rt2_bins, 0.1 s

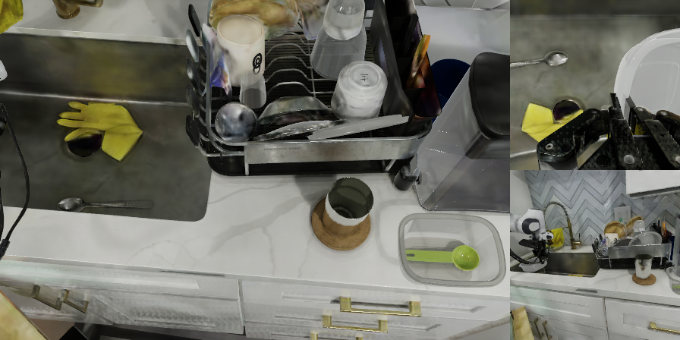R 321 386 259, -10 18 -98, -52 83 20, 11. Camera 313 -261 963, 35 29 -89, 64 -77 1

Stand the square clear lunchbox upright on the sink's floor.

0 126 132 107 129 130 131 255
